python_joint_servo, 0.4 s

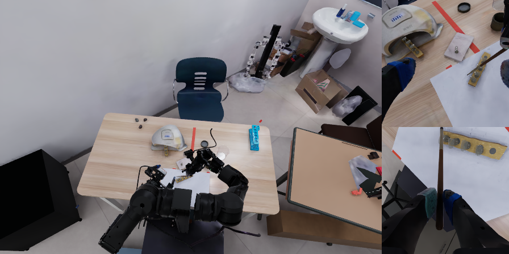R joints 45 21 -64 78 75 -8 -79, 228 16 126, -27 37 -89, 56 -69 -46, 6. L joints 52 -32 -3 128 -12 -9 7, 205 128 195, 81 -39 -44, -49 -86 -13, 94. Camera -160 -11 1254, 53 3 -85, 11 -99 3
right.servo_j([0.793, 0.367, -1.125, 1.365, 1.308, -0.144, -1.386])
right.gripper.move(0.006)
left.servo_j([0.899, -0.567, -0.052, 2.233, -0.204, -0.153, 0.117])
left.gripper.move(0.094)

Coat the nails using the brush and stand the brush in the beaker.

right.servo_j([0.779, 0.387, -1.128, 1.407, 1.295, -0.160, -1.375])
right.gripper.move(0.000)
